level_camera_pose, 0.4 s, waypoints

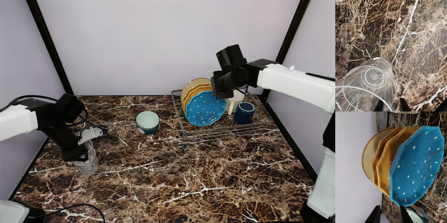R 191 425 639, -15 69 71, 11 73 -68, 24. L -290 543 392, 14 98 14, 51 5 -86, 20. Camera 667, 0 65 76, 100 0 0
R548606410485569571511573432024 L427636348514598514551505414020

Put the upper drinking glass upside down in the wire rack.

R548606410485569571511572432024 L428636348514598514551505414000
